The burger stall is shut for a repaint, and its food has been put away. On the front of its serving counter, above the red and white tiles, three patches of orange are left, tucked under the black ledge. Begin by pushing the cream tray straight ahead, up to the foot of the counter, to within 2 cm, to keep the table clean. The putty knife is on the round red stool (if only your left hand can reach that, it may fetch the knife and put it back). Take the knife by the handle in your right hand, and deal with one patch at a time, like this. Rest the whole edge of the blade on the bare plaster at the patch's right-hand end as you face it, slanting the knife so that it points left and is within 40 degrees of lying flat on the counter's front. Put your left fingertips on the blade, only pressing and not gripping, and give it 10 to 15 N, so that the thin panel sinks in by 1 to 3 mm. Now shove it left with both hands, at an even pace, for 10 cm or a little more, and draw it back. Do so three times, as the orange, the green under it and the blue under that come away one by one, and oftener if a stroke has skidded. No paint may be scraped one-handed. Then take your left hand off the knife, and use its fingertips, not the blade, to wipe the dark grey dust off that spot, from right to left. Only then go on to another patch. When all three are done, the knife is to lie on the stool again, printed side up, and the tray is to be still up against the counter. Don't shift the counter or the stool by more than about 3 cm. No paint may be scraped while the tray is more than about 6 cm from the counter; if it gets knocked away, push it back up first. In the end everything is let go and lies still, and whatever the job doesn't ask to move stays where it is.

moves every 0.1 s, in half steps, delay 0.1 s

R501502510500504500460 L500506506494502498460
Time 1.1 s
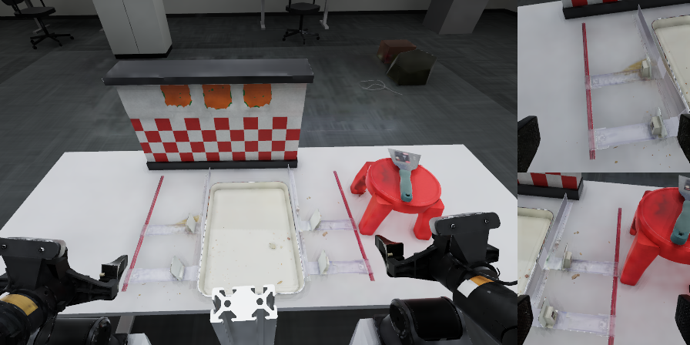C544 R565600312490555583599496514100 L426605304499559581600508495100

R503502522502506500460 L499512510490502495460
R510508547504514500470 L505526524477504489460
R517512567504518500490 L510538537467506486460
R526516577506522500500 L530544544461506484460
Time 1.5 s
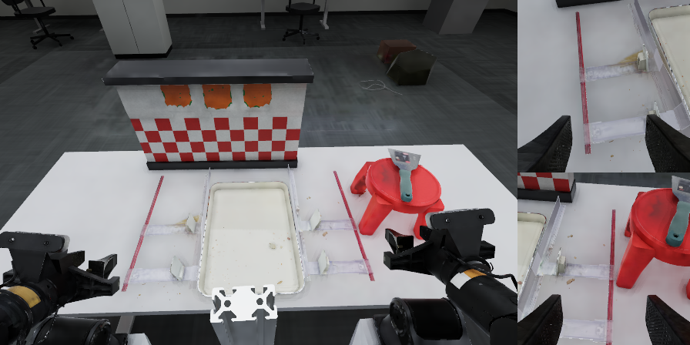C544 R566601316495554584600496509057 L427608306504566575600504492044

R534516580508522498500 L544546546461504486465
R538514572508520498500 L560546539463504488481
R541512566508518498500 L575544530465504488500
R534508548506512500500 L565532519474500491500
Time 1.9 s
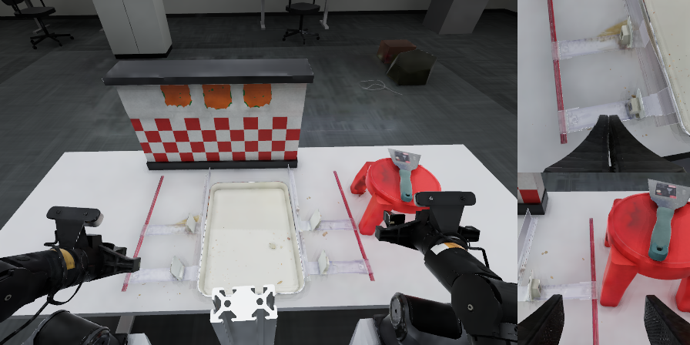C544 R571605328505552585600496497056 L434616312511581557599495488000

R532508540506512500500 L563526513480494497500
R532510538506512500500 L569524512482496499500
R532510536506512502500 L576520508482496497500
R532510534506514502500 L582520502484496497500
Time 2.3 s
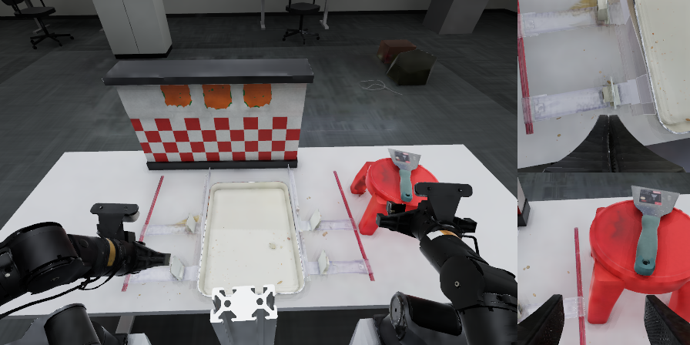C544 R576607334510550586599497490056 L444622313511589544599492490000

R532508532506514502500 L584522494484496497500
R535508530506512500500 L589524491484494499500
R527506521504510500500 L566518493490496499500
R525506521504510498500 L567518487490496499500
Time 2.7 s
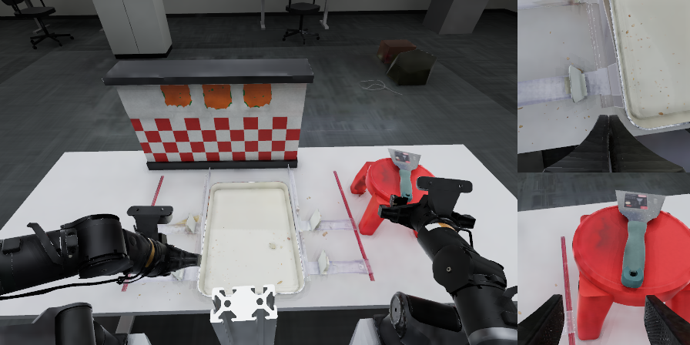C544 R580608339515548586599499483056 L456627311510593534599492493000

R525508521504510500500 L571522482490496501500
R529510524504512500500 L581526476488494501500
R523506519502508500500 L567520479492496500500
R521506519502508498500 L567522477492494502500
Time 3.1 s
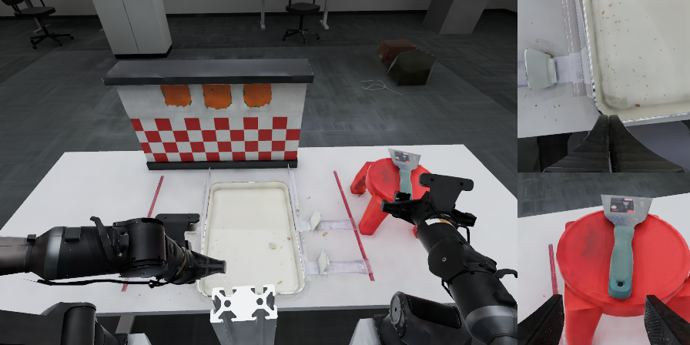C544 R584609343520547586597500477056 L466631308506596528600495496000

R519506521502510498500 L572524472492494502500
R521506523502512498500 L580530466492494502500
R517506519502510498500 L565524473494494500500
R515506517502510498500 L559522473494494502500
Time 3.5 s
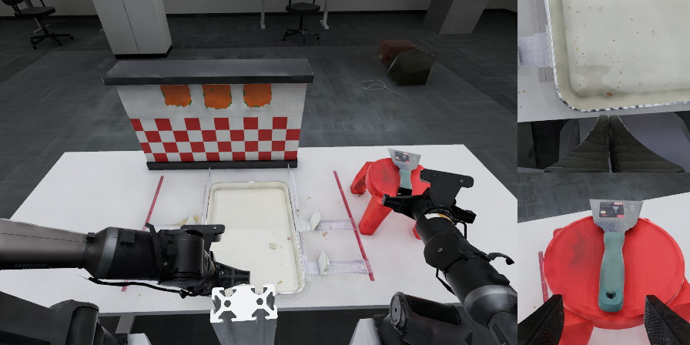C544 R587610346524545586596500473056 L477636304503597524600497499000

R513506515500510498500 L555522475494494502500
R513506515500510498500 L553522475492494502500
R511506513498508496500 L545520476494494500500
R511502511500508496500 L539516478494496500500
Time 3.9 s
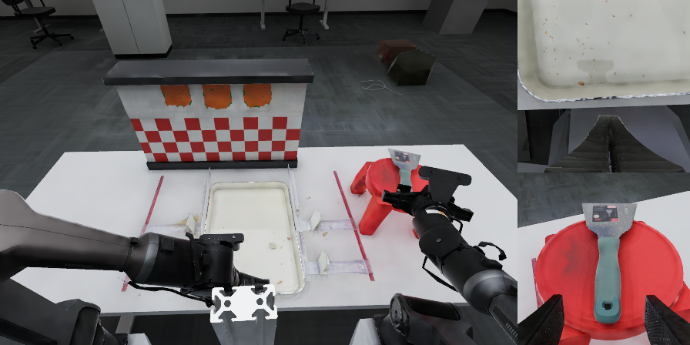C544 R589611349527545585595501469056 L484640301500598521600499502000

R510500509500506496500 L533512482
R508500506 L529510485
R508500506 L525508485496498500500
R506500506500504498500 L525508487
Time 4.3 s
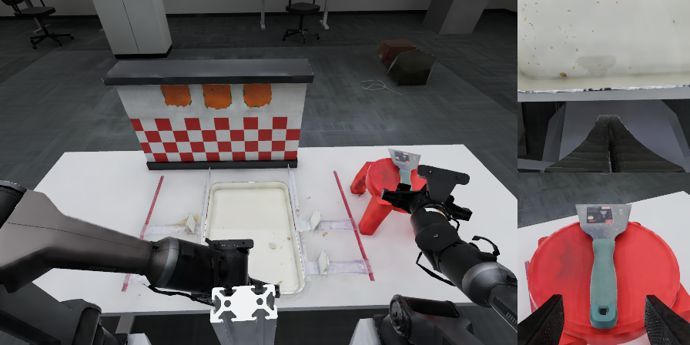C544 R590611350530544584594500466056 L488642299499598520600500503000

R504500508 L523508487
R506498508 L523508487496498500500
R506498506 L521508487
R504496506 L517504489
